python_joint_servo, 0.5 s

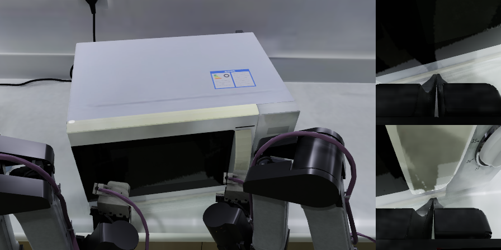R joints 67 113 13 74 75 21, 242 -145 18, 98 -15 -11, -14 -99 7, 0. L joints -78 100 8 59 -70 -28, 197 125 19, 98 -8 -19, -10 -99 -6, 0. Camera -255 -13 714, 73 -2 -68, -1 -100 2
right.servo_j([1.178, 1.972, 0.231, 1.296, 1.302, 0.359])
right.gripper.move(0.000)
left.servo_j([-1.354, 1.745, 0.136, 1.028, -1.215, -0.487])
left.gripper.move(0.000)

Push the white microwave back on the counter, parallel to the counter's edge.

right.servo_j([1.147, 1.934, 0.310, 1.337, 1.359, 0.369])
left.servo_j([-1.295, 1.698, 0.200, 1.030, -1.349, -0.522])
